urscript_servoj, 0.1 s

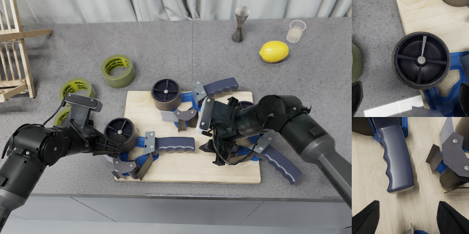R joints 27 86 -70 31 57 -61, 273 -44 105, 15 55 -82, 97 -24 1, 57. L joints -17 66 -59 -1 59 0, 267 211 119, 45 -14 -88, -29 -96 1, 100. Camera -3 -19 722, 47 7 -88, 3 -100 -7
servoj([0.4651, 1.4986, -1.2213, 0.5409, 0.9949, -1.0725]) # right
rq_move(110) # right
servoj([-0.3029, 1.1567, -1.0304, -0.0196, 1.0327, -0.0024]) # left
rq_move(0) # left

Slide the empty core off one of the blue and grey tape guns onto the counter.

servoj([0.4940, 1.5251, -1.3104, 0.5556, 1.0938, -1.0972]) # right
rq_move(111) # right
